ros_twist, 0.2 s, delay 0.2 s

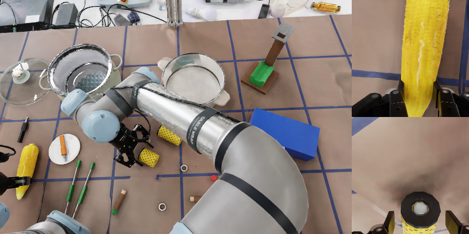R 380 122 30, -28 -49 -82, 87 -49 0, 68. L 304 547 23, 21 2 -98, 10 -100 0, 35. Camera 174 -15 800, 41 3 -91, -2 -100 -5

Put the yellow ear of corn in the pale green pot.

right_twist: {linear: {x: -0.010, y: -0.198, z: 0.037}, angular: {x: -0.13, y: -0.35, z: 0.06}}
right_gripper: {position: 0.068}
left_twist: {linear: {x: 0.041, y: 0.000, z: 0.009}, angular: {x: -0.01, y: 0.00, z: -0.09}}
left_gripper: {position: 0.072}
